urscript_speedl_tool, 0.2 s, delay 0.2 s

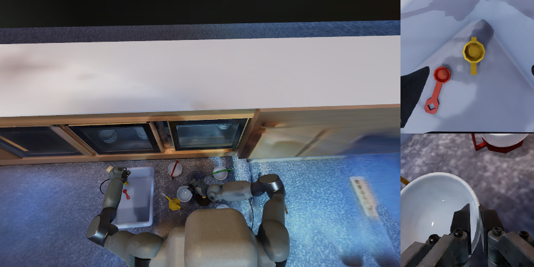R -79 1406 346, -60 76 27, 59 18 79, 9. L -563 1417 402, -22 96 15, 55 0 84, 100. Camera 1508, 1 87 50, 100 -1 0

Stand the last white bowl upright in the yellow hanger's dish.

speedl(in_tool([0.008, -0.035, 0.138, 0.22, 0.03, 0.07]), a=5) # right
rq_move(255) # right
speedl(in_tool([0.000, 0.000, 0.000, 0.00, 0.00, 0.00]), a=5) # left
rq_move(3) # left
